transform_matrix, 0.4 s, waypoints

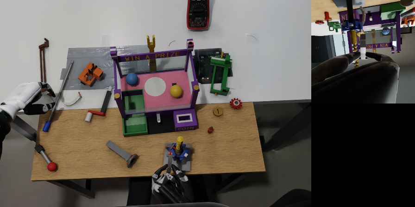R 298 -26 138, 96 -7 -28, 10 99 9, 9, tips -6 94 166, -6 131 175, -16 97 119, -34 98 119, -51 98 109. L 524 317 71, 15 -50 -85, 99 1 16, 16, tips -13 98 168, -14 141 176, 1 103 122, 22 107 121, 38 110 118. Camera 149 -7 872, 40 1 -92, -3 -100 -3
right matrix: -0.269 0.100 0.958 0.298 0.116 0.991 -0.071 -0.026 -0.956 0.092 -0.278 0.138; gripper: 0.009; thumb: -0.006 0.094 0.166; index: -0.006 0.131 0.175; middle: -0.016 0.097 0.119; ring: -0.034 0.098 0.119; little: -0.051 0.098 0.109
left matrix: 0.076 0.986 0.145 0.524 0.865 0.007 -0.502 0.317 -0.496 0.164 -0.853 0.071; gripper: 0.016; thumb: -0.013 0.098 0.168; index: -0.014 0.141 0.176; middle: 0.001 0.103 0.122; ring: 0.022 0.107 0.121; little: 0.038 0.110 0.118

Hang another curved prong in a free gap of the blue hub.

right matrix: -0.264 0.132 0.956 0.298 0.037 0.991 -0.127 -0.045 -0.964 0.002 -0.266 0.090; gripper: 0.000; thumb: -0.006 0.093 0.166
left matrix: 0.077 0.987 0.143 0.524 0.867 0.005 -0.499 0.315 -0.493 0.162 -0.855 0.071; gripper: 0.021; middle: 0.001 0.103 0.121
